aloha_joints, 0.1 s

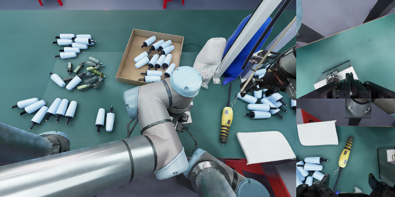R joints 56 -113 118 -93 -90 -34, 340 -390 261, 0 1 -100, 0 100 1, 87. L joints 19 -86 113 -116 -90 -50, 278 -87 147, 0 0 -100, 35 94 0, 2. Camera 86 0 757, 43 1 -90, 1 -100 -1
[0.325, -1.509, 1.973, -2.025, -1.578, -0.874, 0.03, 0.973, -1.981, 2.052, -1.631, -1.571, -0.585, 1.00]

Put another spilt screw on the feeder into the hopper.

[0.327, -1.519, 1.956, -1.999, -1.578, -0.888, 0.00, 0.973, -1.981, 2.052, -1.631, -1.571, -0.585, 0.99]
